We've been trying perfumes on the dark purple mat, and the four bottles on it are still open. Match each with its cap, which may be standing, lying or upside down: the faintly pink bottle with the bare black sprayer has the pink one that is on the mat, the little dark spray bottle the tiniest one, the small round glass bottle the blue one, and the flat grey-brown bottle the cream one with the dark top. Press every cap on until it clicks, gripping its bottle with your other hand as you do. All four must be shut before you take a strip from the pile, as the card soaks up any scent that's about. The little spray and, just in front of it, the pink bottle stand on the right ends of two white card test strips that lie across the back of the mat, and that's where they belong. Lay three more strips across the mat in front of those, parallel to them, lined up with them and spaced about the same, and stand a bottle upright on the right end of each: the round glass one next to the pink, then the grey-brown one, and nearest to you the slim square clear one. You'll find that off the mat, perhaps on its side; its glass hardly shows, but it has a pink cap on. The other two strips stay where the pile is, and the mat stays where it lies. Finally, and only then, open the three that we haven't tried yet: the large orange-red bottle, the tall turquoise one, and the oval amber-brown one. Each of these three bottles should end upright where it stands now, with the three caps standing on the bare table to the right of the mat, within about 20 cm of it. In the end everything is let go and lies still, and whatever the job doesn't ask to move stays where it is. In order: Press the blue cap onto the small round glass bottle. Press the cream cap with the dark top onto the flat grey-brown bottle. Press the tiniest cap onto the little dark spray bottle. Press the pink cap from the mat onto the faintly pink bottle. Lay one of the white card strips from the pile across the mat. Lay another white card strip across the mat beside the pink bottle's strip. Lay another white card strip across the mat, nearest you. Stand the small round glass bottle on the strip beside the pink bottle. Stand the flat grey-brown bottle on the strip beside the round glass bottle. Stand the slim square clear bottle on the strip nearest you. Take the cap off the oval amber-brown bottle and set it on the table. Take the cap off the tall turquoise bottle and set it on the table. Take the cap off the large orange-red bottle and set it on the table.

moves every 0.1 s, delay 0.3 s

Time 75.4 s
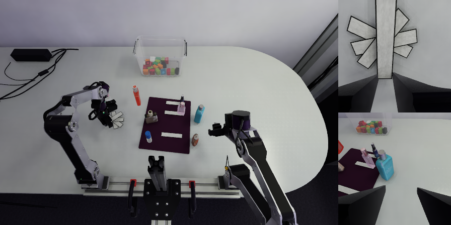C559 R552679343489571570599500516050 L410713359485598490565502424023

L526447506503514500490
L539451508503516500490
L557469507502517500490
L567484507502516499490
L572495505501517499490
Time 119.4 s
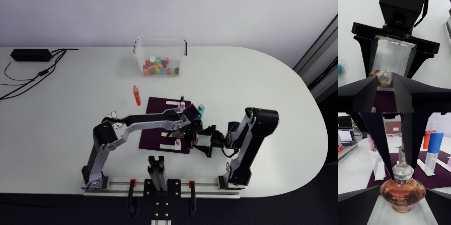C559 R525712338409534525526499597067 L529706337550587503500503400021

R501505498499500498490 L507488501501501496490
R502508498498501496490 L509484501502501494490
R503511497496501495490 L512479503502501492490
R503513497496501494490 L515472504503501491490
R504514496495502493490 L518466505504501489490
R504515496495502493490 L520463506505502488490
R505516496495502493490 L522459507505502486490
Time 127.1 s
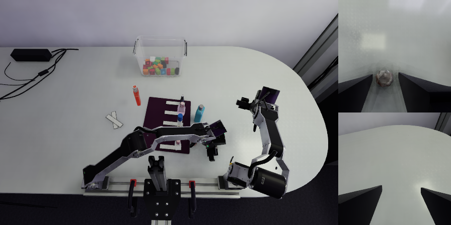C559 R593679368523570567595500467069 L553719327546589502499502400042

R468514497506473503500 L483444509500498497506
R467515496506473504500 L488429516501497494500
R466516497506473504500 L492423520502496492500
R466518497505472504500 L494422522502496492500
R466519497504472504500 L494422524501495491500
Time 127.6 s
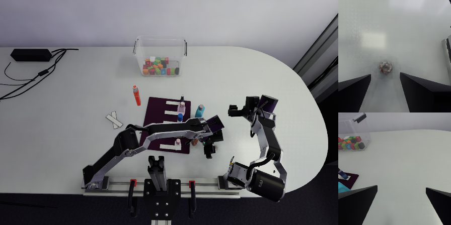C559 R576683369488562577599504512077 L547707328545589502501501400047

R466519497504472505500 L490437535501495491500
R464520497504472505500 L485452546502495491500
R463520498503471505500 L478478559502494493500
R462519498503470504500 L473497566501493494500
R466517498502474504500 L474514562500494495500
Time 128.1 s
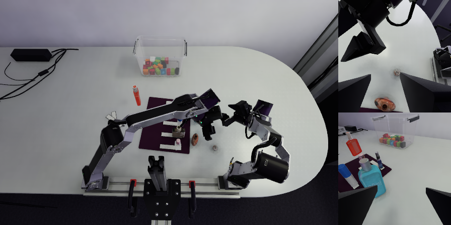C559 R559689367448552568580503559077 L543676339556583506508502400047

R470515498501478505500 L476526554500494496500
R479511499500485504500 L483526535499496498500
R486508499499490503500 L488521520
R493504499499495502500 L495510509
R497502500 L498503504
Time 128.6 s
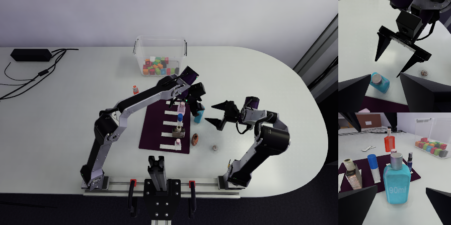C559 R543695367421544543547498588077 L533677365563577512516502401047

hold
hold
hold
hold
hold
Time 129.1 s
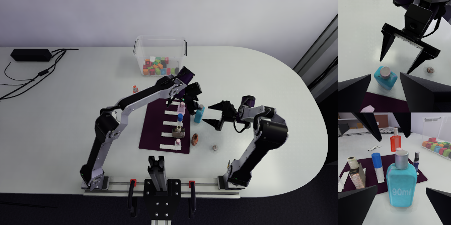C559 R541697366418543538542499591077 L531681369563577512517501401047

hold
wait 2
R494503503500499500500 L504506500
R488506506500498500500 L507513501
R483509508 L509520501
R481511508500498499500 L510525501
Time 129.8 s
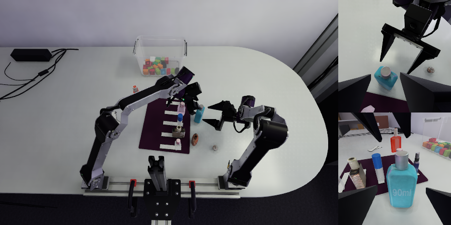C559 R541697367418543538542500591077 L531681369563577512517502401047

R484511506 L510522498
R487510503 L508518498
R493507501499499499460 L505509499500499500460
R498504500500500499460 L503504499500499500460
R501502500500500499460 L501501498499499500467
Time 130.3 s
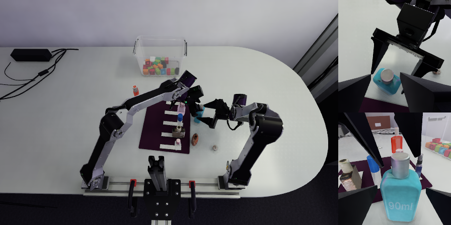C559 R534700370417542536539499592077 L535688370563576512516502401047

R501501500500500500460 L501501500499499500480
R501501500500500500460 L501501500500499500481
R501502500500501499460 L501501500500499501481
R501503499 L502495500501499499490
R501505498498501499490 L504489501502500497490
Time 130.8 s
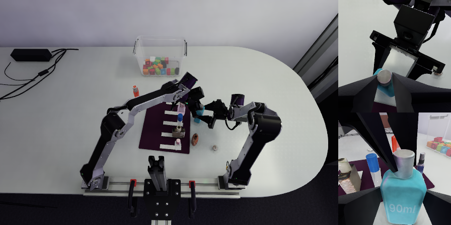C559 R532701371417542535539499592055 L536690370564576512516502401021

R502508496497501498490 L505482503503501496490
R502511495496501498490 L507477504504501494490
R503514494494502497490 L508472505505501493490
R503517493493502497490 L510465506506501491490
R504519492492503496490 L512459506507501490490
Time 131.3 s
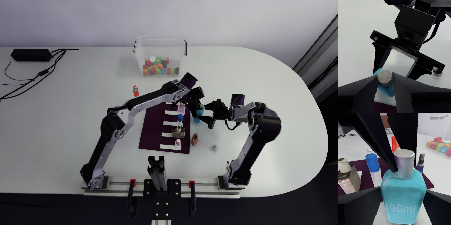C559 R532701371417542536539499592055 L536690370564576512517502401021

R504520491492503496490 L514453507508501488490
R504521491491503496490 L515449508509501487490
R504522490491503495490 L516445509510502486490
R504522490491503495490 L515446509510502487490
R504522490491503496490 L515446509510502487490
R504522490491503496490 L512446507508501489490
R504522490491503496490 L510445505506501492490
R503515494494502497490 L506445503504500495490
R502507497497501498490 L503444502503500497490
R503504500499501499490 L504445502503501495490
R505503504500502498490 L505447503504501494490
R507507504499503496490 L507451502505501492490
R507510503498504495490 L508453502505501491490
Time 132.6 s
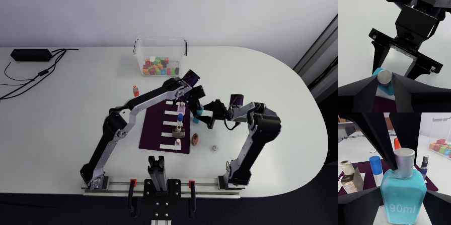C559 R530699370415540533536500593055 L534688369557582509518498402021

R507512502498504495490 L508456502505501490490
R507513501498504495490 L507456502505501490490
R507514501497504495490 L508457501505501490490
R507513501497503495490 L508457501505502491490
R503505499 L504470501504501494490
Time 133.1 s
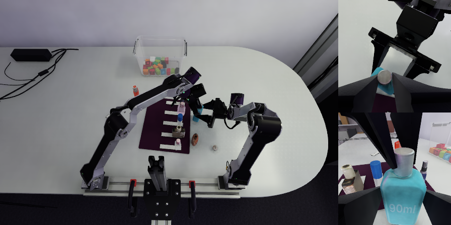C559 R530697370414538533536498593055 L534686369555583509518498402021

L498508500
L496531498496500507490
L497525499497500506490
L499511500
hold
